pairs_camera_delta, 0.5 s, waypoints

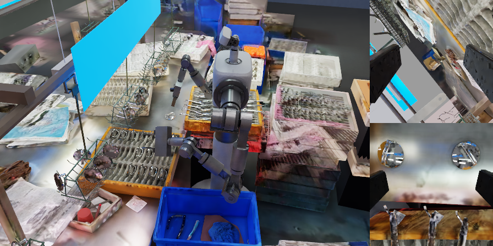R -77 -160 2395, -25 79 56, 15 -54 83, 94. L -228 104 1865, -83 2 56, -3 100 -7, 66. Camera 1520, 0 -83 -56

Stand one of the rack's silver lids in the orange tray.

R: rotation rx=+0.0 ry=+0.1 rz=+0.0 | L: position x=-9 y=-128 z=+4 rotation rx=-32.6 ry=-11.2 rz=+31.2 grip=-29
